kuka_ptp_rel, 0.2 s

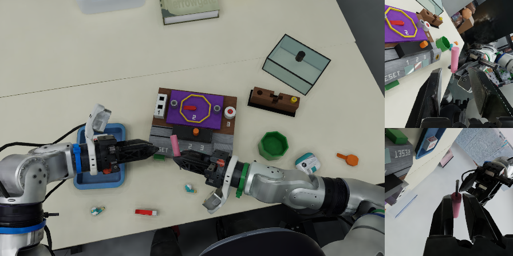R joints -30 -52 52 -37 -87 0 15, 249 31 140, 55 82 -15, -50 47 73, 11. L joints -50 62 -22 9 -84 72 -49, 272 81 168, 3 -95 -31, -56 -27 78, 30. Camera 104 41 686, 34 -8 -94, -23 -97 0

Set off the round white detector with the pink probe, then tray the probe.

R: PTP_REL {A1 -0.40, A2 0.08, A3 -0.03, A4 0.23, A5 0.10, A6 -0.51, A7 -0.26}
R: GRIP(0.0)
L: GRIP(30.1)
